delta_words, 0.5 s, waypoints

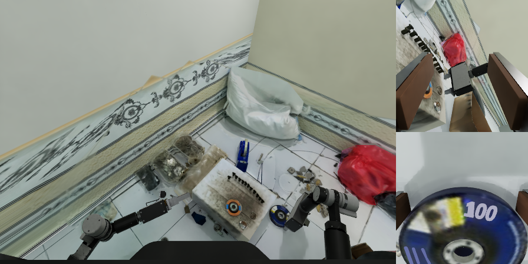R 413 924 271, 0 100 0, -66 0 -75, 74. L -52 693 294, 90 1 43, 19 -90 -38, 38. Base. Camera 941, -1 75 67, 100 1 0

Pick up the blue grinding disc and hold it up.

R left 3 down 1 away 1 cw 1 close 4 L right 0 tipaway 0 open 1 B500500500
